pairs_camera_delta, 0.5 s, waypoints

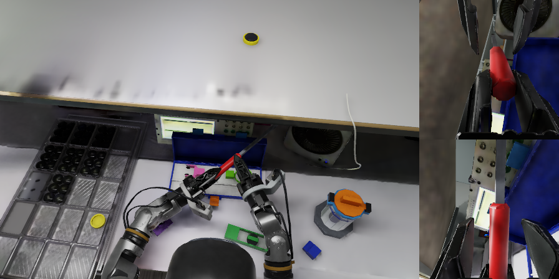R 75 62 783, -37 -75 55, 22 51 83, 43. L 23 88 783, 83 -54 12, 21 51 83, 18. Camera 820, 1 -58 -82

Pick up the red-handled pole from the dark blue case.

R: grip=+1 | L: position x=-44 y=-46 z=-28 rotation rx=-23.8 ry=+20.8 rz=+3.1 grip=-18
